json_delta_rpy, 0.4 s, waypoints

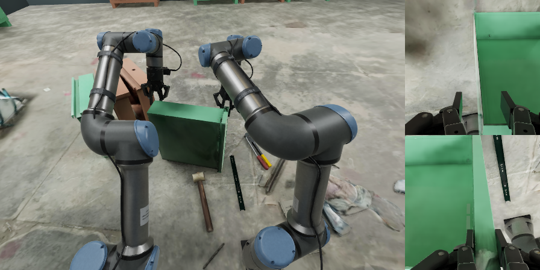R 516 -208 358, -50 14 -86, -29 -96 2, 26. L 622 125 357, -40 11 -91, -29 -96 2, 45. Camera -121 -63 912, 68 -4 -74, -7 -100 -1

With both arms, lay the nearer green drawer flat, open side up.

{"right": {"position": {"x": 1.1, "y": 1.2, "z": -1.0}, "rotation": {"roll": 0.0, "pitch": 0.2, "yaw": -0.3}, "grip": 0.00}, "left": {"position": {"x": -3.6, "y": 2.2, "z": -2.7}, "rotation": {"roll": 0.6, "pitch": 1.3, "yaw": 0.6}}}
